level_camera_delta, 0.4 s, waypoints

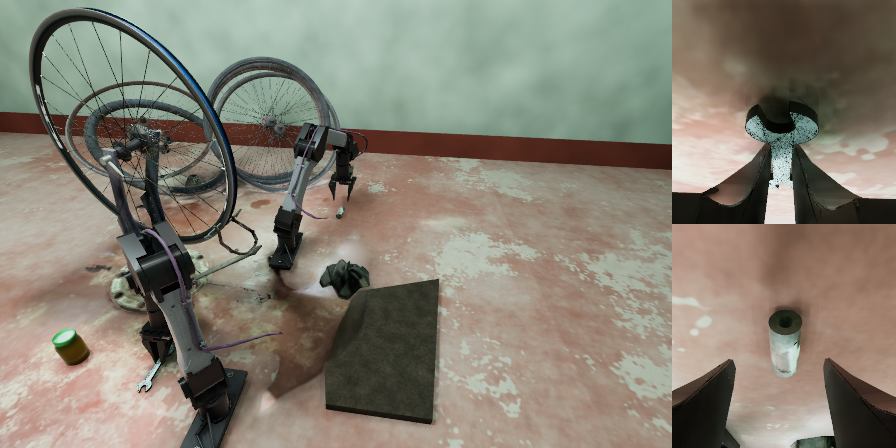R 24 754 1395, 1 100 -4, 98 -2 -19, 58. L -455 802 609, -1 99 -14, 99 -1 -15, 13. Camera 817, 0 54 84, 100 0 0

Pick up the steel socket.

R499526479500503500501 L500500500500500500532
